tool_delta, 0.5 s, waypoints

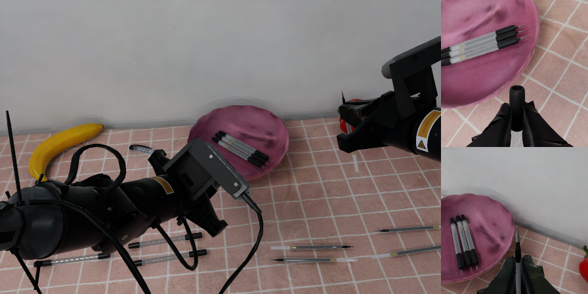R 163 357 412, -40 42 81, 89 -5 46, 4. L -44 445 362, 43 62 66, 63 32 -71, 8. Camera 557, -5 71 70, 100 7 0

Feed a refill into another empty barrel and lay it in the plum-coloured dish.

R565481495523527537496 L547495484496532478492
